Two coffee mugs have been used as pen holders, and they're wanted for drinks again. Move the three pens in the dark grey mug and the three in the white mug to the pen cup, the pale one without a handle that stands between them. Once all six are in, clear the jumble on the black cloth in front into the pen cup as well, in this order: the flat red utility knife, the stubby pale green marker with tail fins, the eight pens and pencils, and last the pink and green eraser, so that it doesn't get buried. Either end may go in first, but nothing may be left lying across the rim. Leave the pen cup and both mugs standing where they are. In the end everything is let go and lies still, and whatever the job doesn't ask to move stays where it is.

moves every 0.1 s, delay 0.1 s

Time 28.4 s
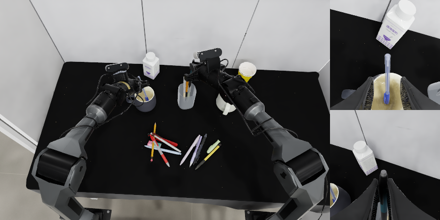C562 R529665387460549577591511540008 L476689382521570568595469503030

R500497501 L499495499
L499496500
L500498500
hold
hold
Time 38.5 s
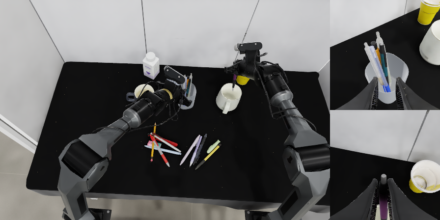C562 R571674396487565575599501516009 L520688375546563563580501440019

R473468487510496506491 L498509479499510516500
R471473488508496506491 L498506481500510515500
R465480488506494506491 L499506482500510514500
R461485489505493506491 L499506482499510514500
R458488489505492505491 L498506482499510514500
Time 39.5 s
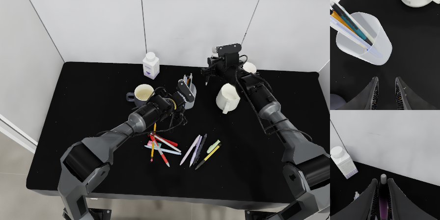C562 R542661389467547582594508533009 L518697361533582547556523420019

R469508497500495502491 L499506484498512513500
R477506499500496502491 L498507483498513513500
R482502500501497502491 L498511481497515515500
R488499501 L497515477496517517500
R492497500 L497516475495519518500
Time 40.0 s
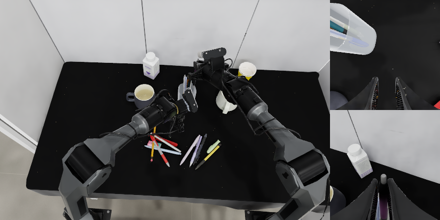C562 R532665388461547579591510539009 L517700354525589538535528411019

R495496500 L497516476495519518500
R497496500 L497516476494520518500
R498497500 L496516476494520517500
R498497500 L496516476494520516500
R498497500 L496515477494520515500
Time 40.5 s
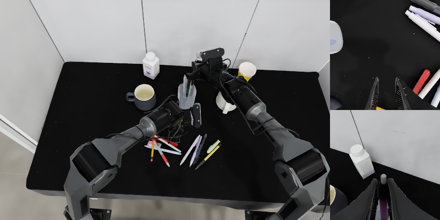C562 R530665388460546579591510540009 L516706345513596525504525403019

R499498500 L496513480494518514500
L496511484495514511500
L497509486496512509500
L497507488497510508500
L498506489497509508500
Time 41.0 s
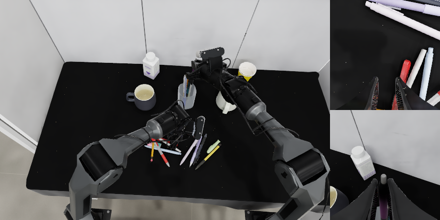C562 R530664388460545579591511540009 L515711338503599517480517403019

L498506490497509507500
L497506492498507506500
L497506492498507506500
L497506491497508506500
L497504493498506505500
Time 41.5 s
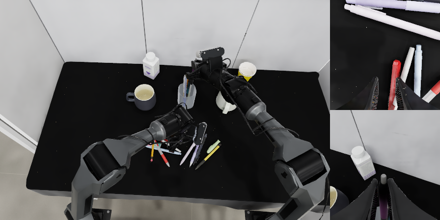C562 R530664388460545579591511540009 L515713335499599513470512405019

L498503495499504504500
L499501497500502503500
L499501497
L498501498
L498501498
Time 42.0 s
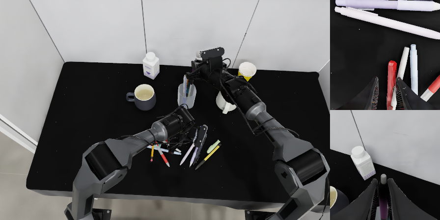C562 R530664388460545579591511540009 L515713334497599511466510406019

L498501498
L498501499
hold
hold
hold
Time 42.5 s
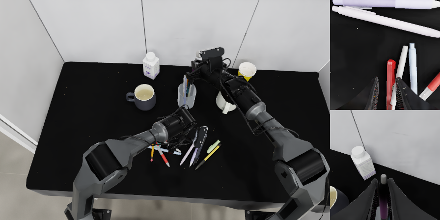C562 R530664388460545579591511540009 L514713334495599512465510407019

hold
R500506500500501501505 L504505498
R500512500500501502500 L509509497499500500500
R500523500500502504508 L514515496498500501500
R501531499500502504500 L518519497498500501500
R502536499500502503500 L515519498498500501500
R502538498 L509518499498500502500
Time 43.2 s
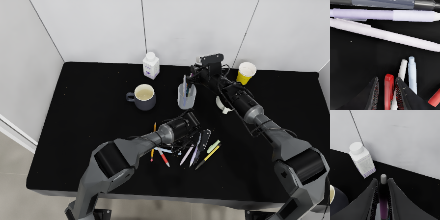C562 R530671388459544580591514538010 L518719332492599510465506407019

R502536498 L505513501
R502535498 L502509502499499500500
R502530499 L499504504
R502526501 L496502505
R503519502 L492502507500499499500
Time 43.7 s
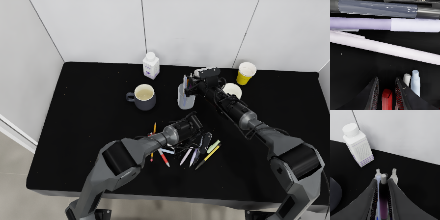C562 R530686386459544580591515539010 L518724332489599507464503407019

R503515501 L489503506
R502509501 L488504506
R502505500 L489504506499500500500
R502503500500500499514 L492504505
R502502500500500500512 L494504504
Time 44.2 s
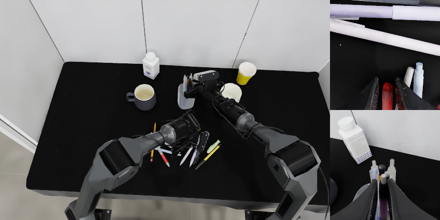C562 R530690387459544580591515538013 L516724333489599507465503406019

R502502500500500500506 L496504503
R502502500 L496504502
R502502500 L496504502
R502502500 L496504502
L496503502500500500481
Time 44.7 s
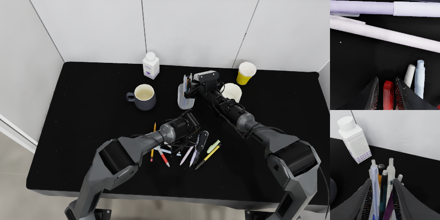C562 R530690387459543580591515538021 L515724333489599507465503406019

L497503502500500500481
L498503502500500500490
L499503502500500500490
L499503501500500500490
R502497497 L499503501
R504494493 L499503501
